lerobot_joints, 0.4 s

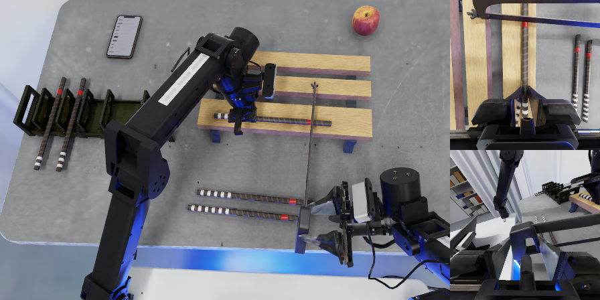R joints 18 68 18 5 -65 -23, 163 -81 117, -1 95 -30, 94 -9 -32, 56. L joints -27 138 130 -75 15 66, 419 29 83, -4 -29 -96, -100 8 1, 12. Camera -16 0 863, 41 10 -91, 5 -99 -9
{"right_j1.pos": 18.0, "right_j2.pos": 67.7, "right_j3.pos": 17.7, "right_j4.pos": 5.0, "right_j5.pos": -65.3, "right_j6.pos": -23.3, "right_grip.pos": 62, "left_j1.pos": -27.3, "left_j2.pos": 138.1, "left_j3.pos": 129.8, "left_j4.pos": -74.6, "left_j5.pos": 15.1, "left_j6.pos": 65.8, "left_grip.pos": 13}

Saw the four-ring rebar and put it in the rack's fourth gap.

{"right_j1.pos": 12.2, "right_j2.pos": 83.2, "right_j3.pos": 28.6, "right_j4.pos": -0.2, "right_j5.pos": -70.0, "right_j6.pos": -33.4, "right_grip.pos": 17, "left_j1.pos": -27.3, "left_j2.pos": 138.1, "left_j3.pos": 129.8, "left_j4.pos": -74.6, "left_j5.pos": 15.1, "left_j6.pos": 65.8, "left_grip.pos": 0}
